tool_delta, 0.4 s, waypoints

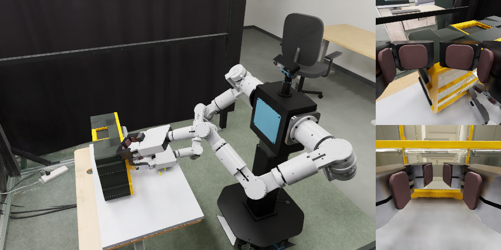R -354 1106 1216, -94 -5 -34, -34 2 94, 30. L -343 851 1045, -91 37 17, 19 2 98, 0. Base. Camera 1174, 0 56 83, 100 0 0

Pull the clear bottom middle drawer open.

R500500503500500501505 L500500500501500500500 B500500500
